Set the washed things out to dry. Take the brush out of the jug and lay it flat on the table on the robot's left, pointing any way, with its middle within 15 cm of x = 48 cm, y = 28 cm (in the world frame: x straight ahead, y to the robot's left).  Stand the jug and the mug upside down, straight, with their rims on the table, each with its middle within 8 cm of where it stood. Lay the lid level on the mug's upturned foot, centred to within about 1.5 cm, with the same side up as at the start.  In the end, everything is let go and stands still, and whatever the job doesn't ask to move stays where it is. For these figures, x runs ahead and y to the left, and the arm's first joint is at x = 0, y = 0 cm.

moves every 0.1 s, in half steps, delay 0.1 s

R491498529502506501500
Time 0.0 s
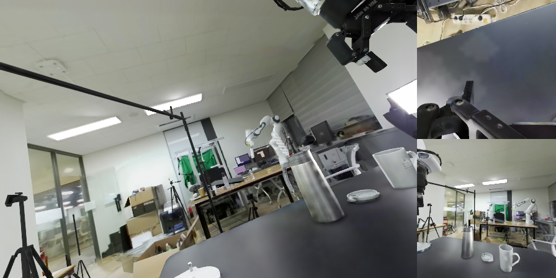C488 R599482313530595499409529528088e590390197

R483496558503512503500
R483496558503512503500
R478494575501516503500
R478492588502518501500
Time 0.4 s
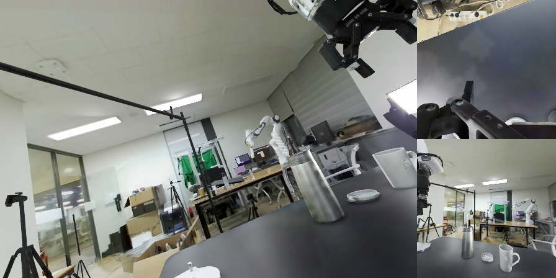C488 R596482318529596501409527532088e589388203

R474490602504520501500
R478492588502516501500
R478492592502516501500
R478492597503514497500
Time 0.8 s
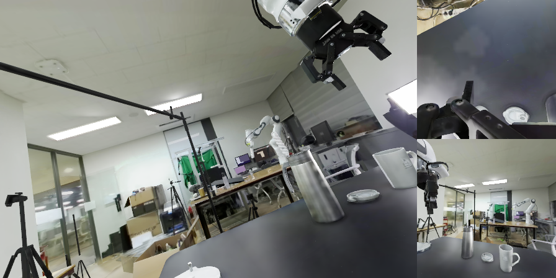C488 R592482329527596501411525539088e588383214

R476490607506516496500
R480492591506512496500
R478492592506512496500
R478492597509512495500
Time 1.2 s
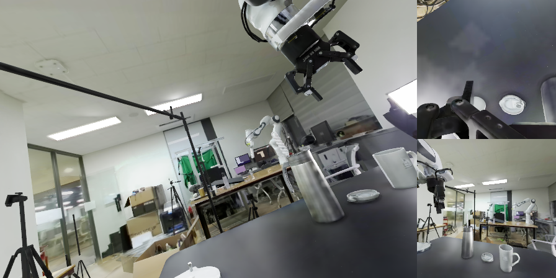C488 R588481340528596503413524543088e588380225

R475490606511514494500
R479490591509512495500
R476492592510510496500
R474492597513510494500
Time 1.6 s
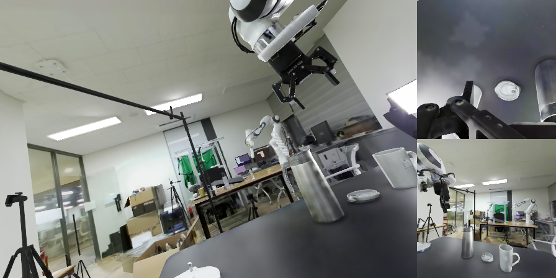C488 R584481351530595506416523549088e588379236

R471490605516510493500
R475492589511510494500
R473494593513510494500
R471492598516508493500
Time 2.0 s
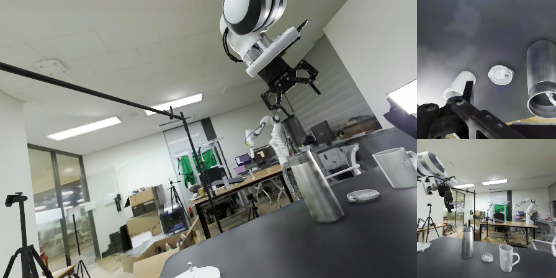C488 R579480363533593512418522553088e590379247

R466492605521508491500
R470492589517508494500
R467494592520506493500
R466494594523504492500
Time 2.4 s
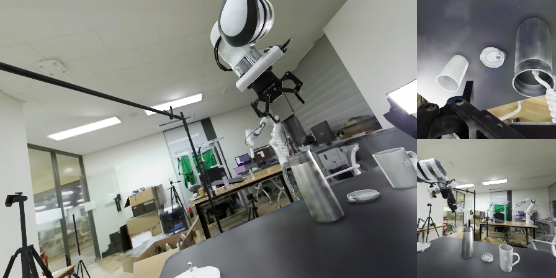C488 R575479375538591520421521557088e592380257

R464492595525504491500
R465494583523504492500
R466496573523502492500
R470494563523502492500
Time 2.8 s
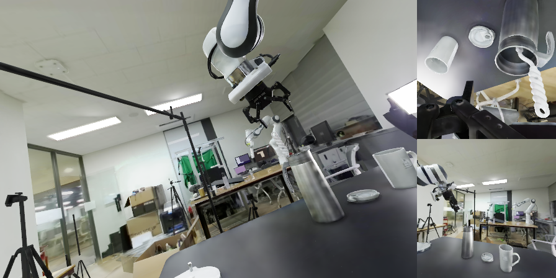C488 R570479386542586530422518560088e593382265

R474494554520502493500
R477494547519500495500
R481492542517500496500
R488492536512500496500
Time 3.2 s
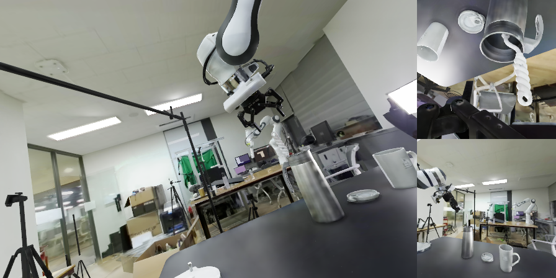C488 R567479391545581537422515561088e593383269

R488492534512500496500
R489492532513500494500
R487494532515500495500
R488494530513500494500
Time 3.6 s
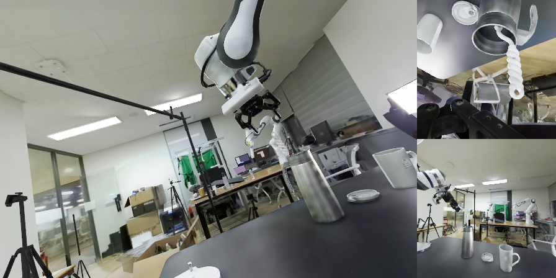C488 R565479394546578542422513561088e593384271

R492494525510500497500
R496494520507502499500
R501492518
R501492518
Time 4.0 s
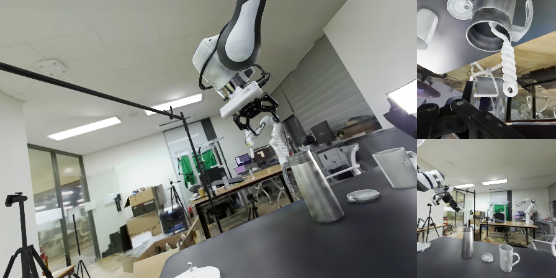C488 R564479395547577544422512561088e593384272

R502492516
R500494515
R499496513
R499498508
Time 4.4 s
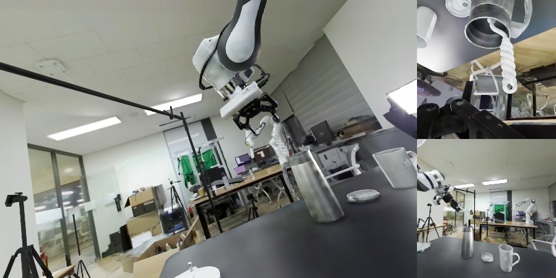C488 R564478396547576545422511562088e593385272

R500498504
hold
R503498497
R503498497
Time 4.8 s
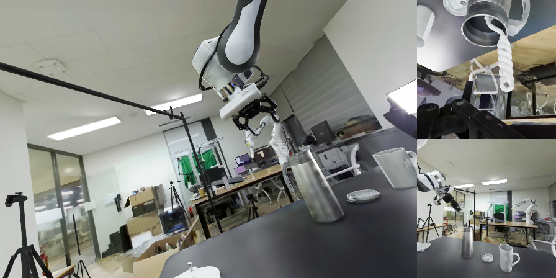C488 R564478397547576545422511562088e593385273

hold
hold
hold
R511514509501498498461
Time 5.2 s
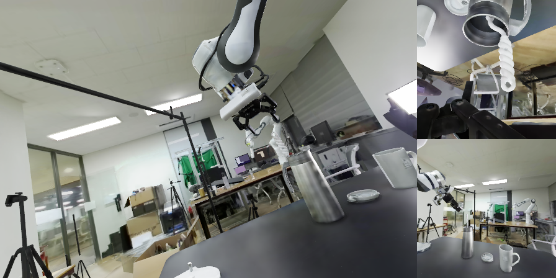C488 R564478397547576545423511562088e593385274

R523530522499498497461
R535548536499500497464
R537560543498500499474
R526550538497498501484
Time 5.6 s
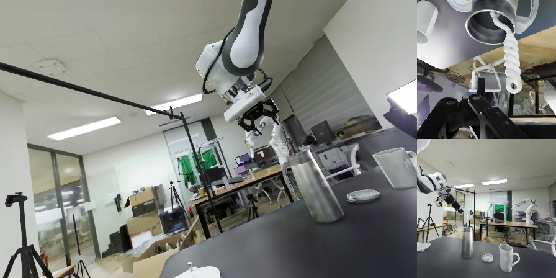C488 R569481399550574545423514563061e593386276

R516546535499498502494
R511538532
R508534529
R506532524502496505500
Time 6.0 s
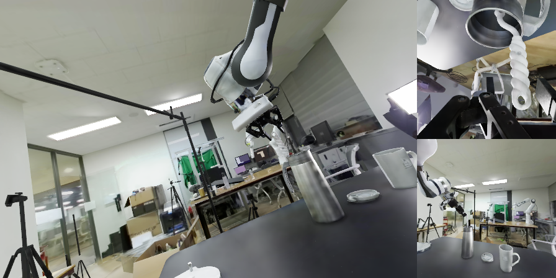C488 R574488404551574544424516563049e595389282

R503526520501496507500
R501522518500496506500
R501520518500496504500
R501518518
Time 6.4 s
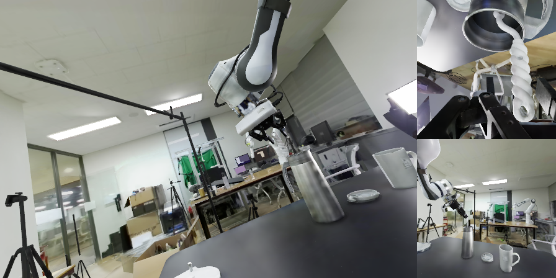C488 R575491405551574544424515563049e596390284

R501520518500496504500
R500520515502498505500
R498516514502498505500
R496512511502496505500
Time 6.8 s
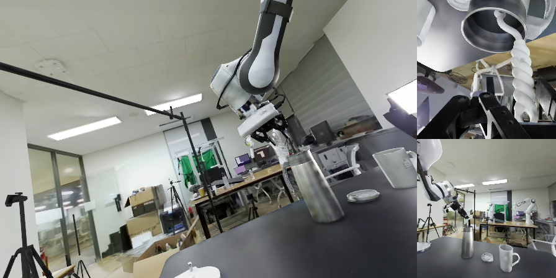C488 R576493407551574544424516563049e596391285

R493508508502496505500
R493504508500496504500
R493504506500496504500
R493504506500496504500
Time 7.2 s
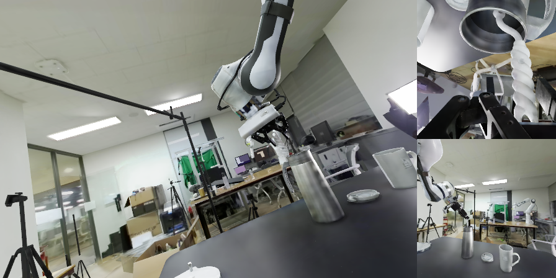C488 R576493407551574544424515563049e596392286

R494504504
R497504503
hold
hold
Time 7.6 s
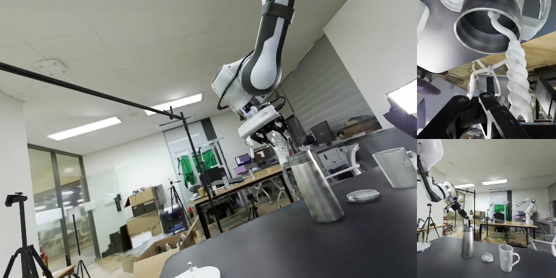C488 R576494408549575545423514562049e596392286

hold
hold
hold
R503500499500500500460
R503500499500500500460
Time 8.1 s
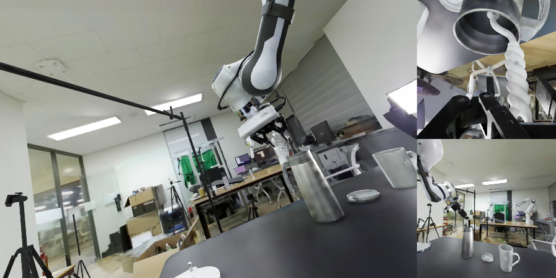C488 R575494408549575545423513562047e596392286

R503500499500500500460
R501500498500500500463
R501500498500500500473
R501500498500500500477
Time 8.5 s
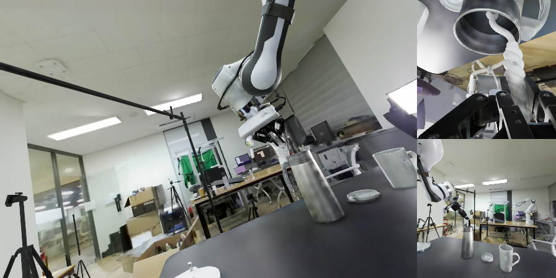C488 R576494408549575545423513562023e596392286

R501500498500500500477
R501500498500500500477
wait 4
R500480500
R498460499
R497422501
R493388501
R492364499
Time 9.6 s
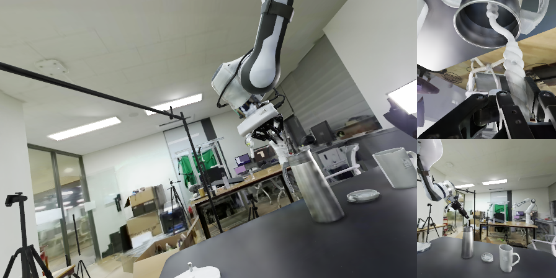C488 R575490409548574546422513561023e596391285

R491354494
R494348489
R496344488496504500490
R499340487494504500490
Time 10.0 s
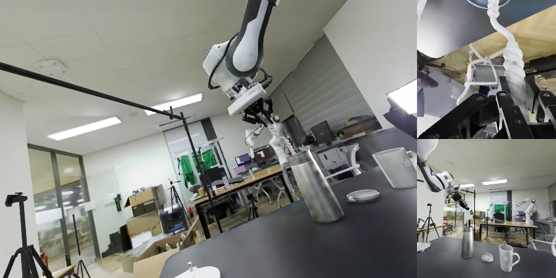C488 R574470411548574547422512561023e595387278

R499338487494504500490
R497342486494502500490
R495348485493502501490
R494370487493502501490
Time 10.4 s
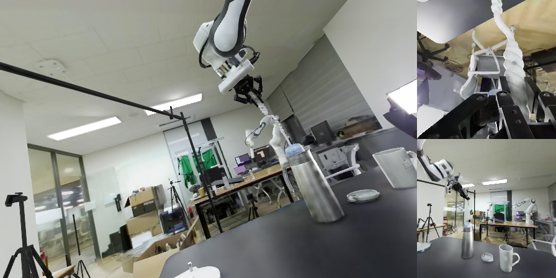C488 R575443411549573548422513561023e594384272

R493390486492502503490
R490422487492502503490
R490444487492502503490
R488468487492502503490
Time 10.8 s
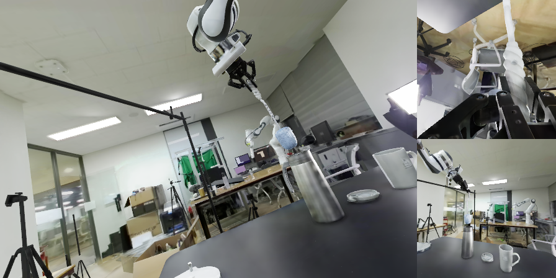C488 R576430411549573548422513561023e593384270

R486484486492502503490
R486494488492502503490
R486498488492502503490
R486498488494502504490
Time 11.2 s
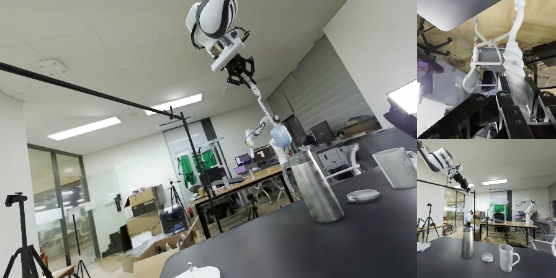C488 R576427411550573548422513561023e593384270

R486498488494502504490
R487498490494502504490
R491498496
R496500500
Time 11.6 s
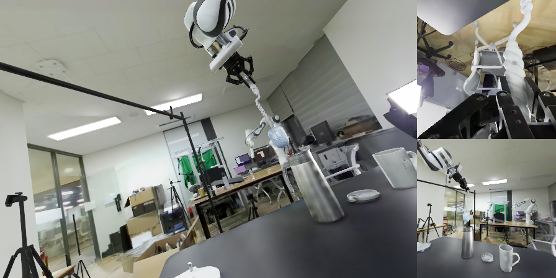C488 R574426409549574546423513562023e593384270

R500502504
R502504505
R503502503
hold
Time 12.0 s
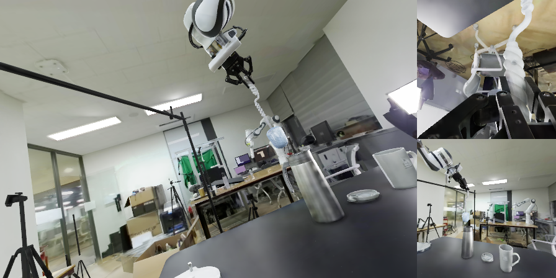C488 R574427409549575545423513562023e593384271

hold
hold
hold
hold
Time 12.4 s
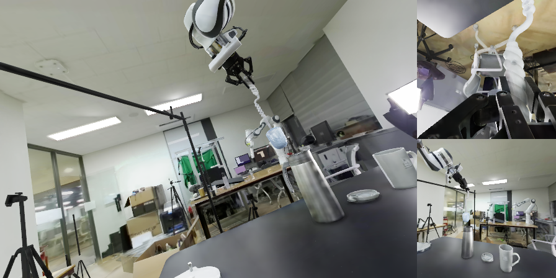C488 R574427410549575545423513562023e593384272

hold
hold
hold
hold
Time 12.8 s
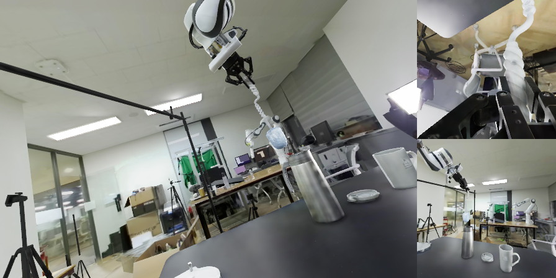C488 R574427410549575545423513562023e593384272

R503496486497502503490
R508494475493504508490
R515500448484510519490
R521502427478516528490
R528518414475522535490
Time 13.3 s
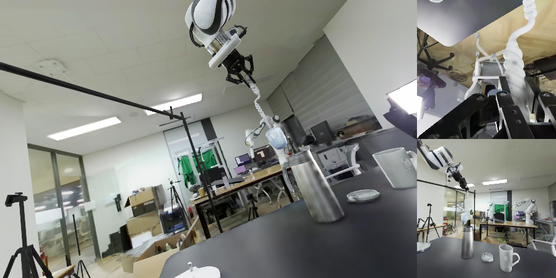C488 R574427406545580539424512563023e593384270

R531532411476524538490
R526530435484518528490
R527548438485520526490
R526564435484522528490
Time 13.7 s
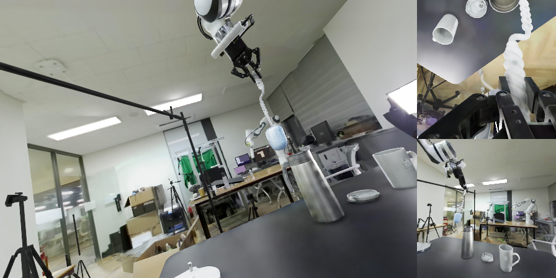C488 R577430396533591526428506570023e594382266

R523560442487520523490
R527568444488522525490
R526576446487522527490
R523572453490522524490
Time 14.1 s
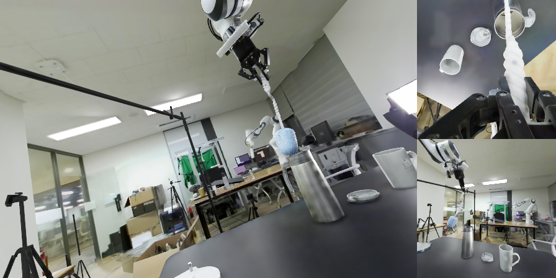C488 R578439389521597515434503575023e595381263

R523580458492522525490
R521586459493524527490
R520582461493522527490
R523588460493524527490
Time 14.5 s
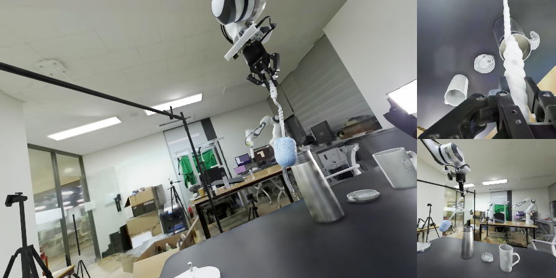C488 R580451383506600506443499582023e597381261

R522592461493524527490
R521590463491524527490
R521594465491524527490
R520598467493524527490
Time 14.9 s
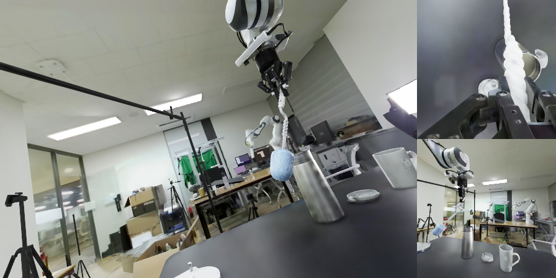C488 R581462380493600501450496586023e598380261

R518600471493524527490
R517604474493524527490
R516606476493524529490
R515610480491524529490
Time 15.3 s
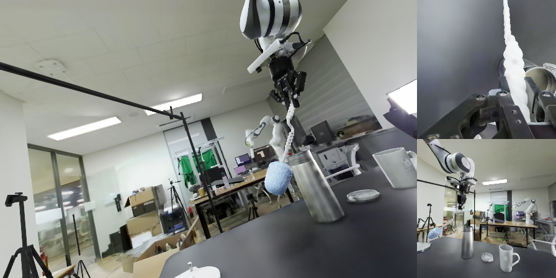C488 R582476376477597497460493591023e600381262

R515582484494518521490
R513584488494518519490
R511586489494520521490
R510598487492522525490
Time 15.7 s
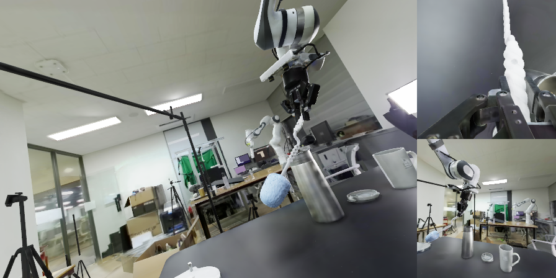C488 R582488374465593496467492594023e602382266

R512582487492520520490
R513588488492520520490
R513590490493520523490
R511600489491522527490
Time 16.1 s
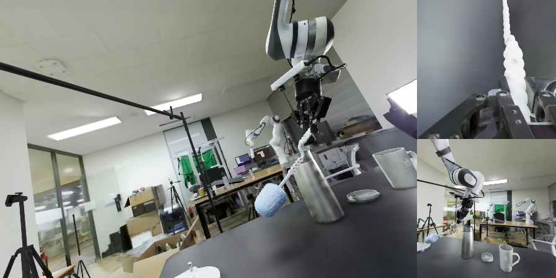C488 R583498373455589495474492596023e605384271

R513586490492518520490
R513590490492518520490
R509592493491520522490
R507600492491522527490
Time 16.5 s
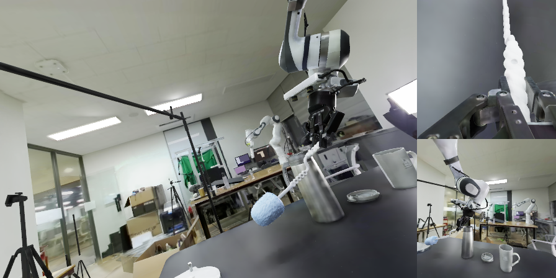C488 R583511373443582496483492598023e610388278

R510586491492518520490
R512592492491518522490
R509594495490518524490
R507600499491520527490
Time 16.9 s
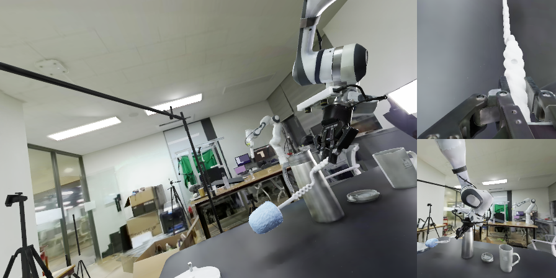C488 R583522371435576498489494599023e615393285

R507584503491518522490
R507588505490518524490
R505590509490520526490
R503596508491520529490
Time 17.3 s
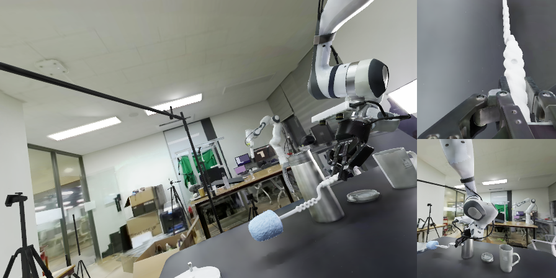C488 R584536371425567500497496600023e623402293

R503602503493516523490
R503604497493512517490
R501592481494510510490
R500580468496508505490
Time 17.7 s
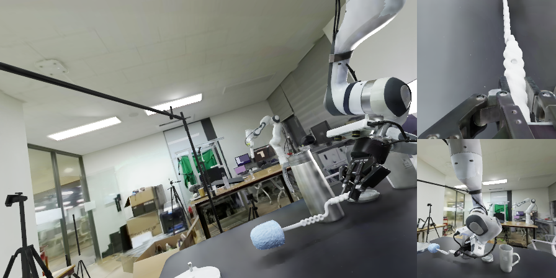C488 R584550369420560502502498600022e629412300

R499562448497508503490
R499546437497506501490
R500530442496506500490
R501518440496506500490
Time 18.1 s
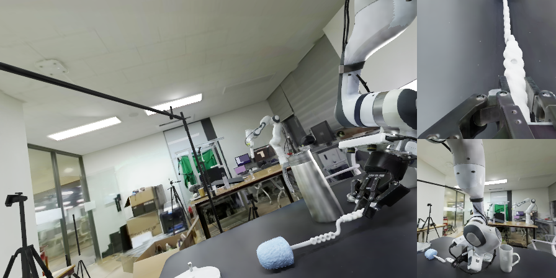C488 R583558364419559503502498600022e632417302

R500512442494506500490
R500510442494506500490
R501508444494506498490
R503504456494506498490
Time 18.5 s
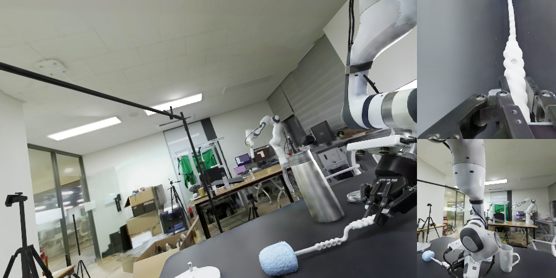C488 R583560358418557503502498600022e633417302

R504502458495506496490
R502498462495506496490
R502498462495506496490
R503496460495506496490
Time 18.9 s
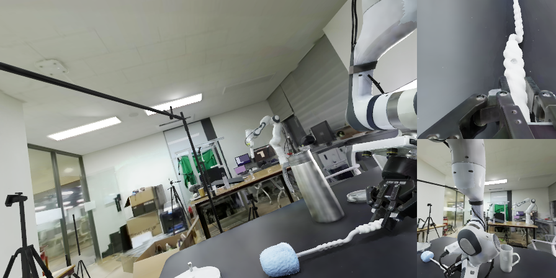C488 R583561355418557503502498600022e634417301

R503494460495506496490
R502494462494506498490
R502492468496506499490
R502490473496506499490
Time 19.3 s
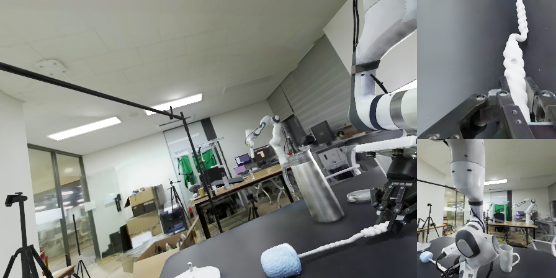C488 R583562353418558503502498600022e634416301

R503490477496506499490
R502488479494506498490
R500488478494506498490
R500488478494504498490
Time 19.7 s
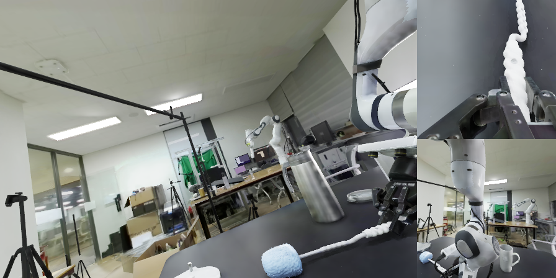C488 R583562352418558503503498600022e634416300

R501490481494504498490
R501492487496504499490
R502494494
hold
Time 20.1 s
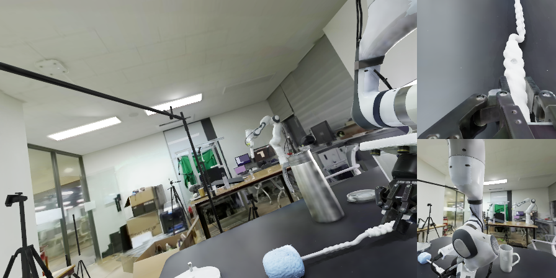C488 R583561349419558504504499600022e635414299

hold
R499502504
R499504504
R499504502
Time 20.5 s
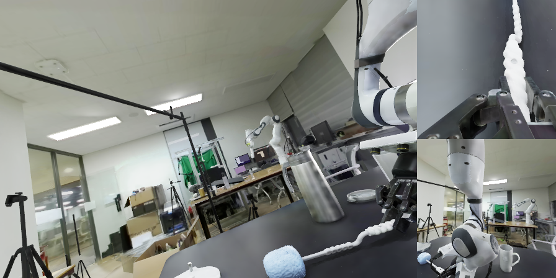C488 R583560349419558504505500600022e635414298

R499504502
R499504502
R499504502
R499504502
R499504502
R499504502500500500528
R499504502500500500528
R499504502500500500528
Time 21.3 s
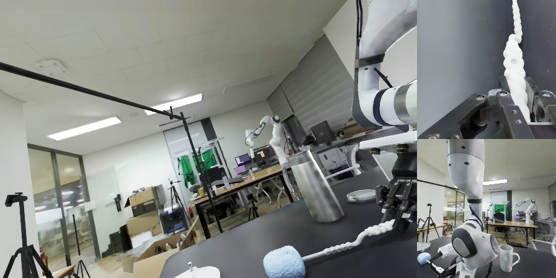C488 R583560349419558504505500600031e635414298

R499504502500500500519
R499504502500500500510
R499504502
R499504502
